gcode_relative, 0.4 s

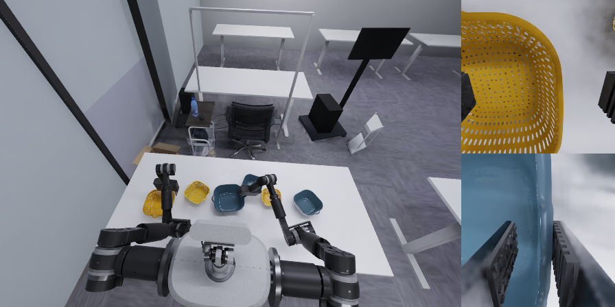R 541 -80 78, 13 35 -93, 19 -93 -33, 23. L 488 419 122, 2 -1 -100, -1 -100 1, 80. Camera -118 -30 1270, 66 5 -75, 9 -100 2

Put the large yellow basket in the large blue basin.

T1 G91 G1 X-1.9 Y-4.2 Z9.4 A0.0 B0.0 C0.0 S21.3
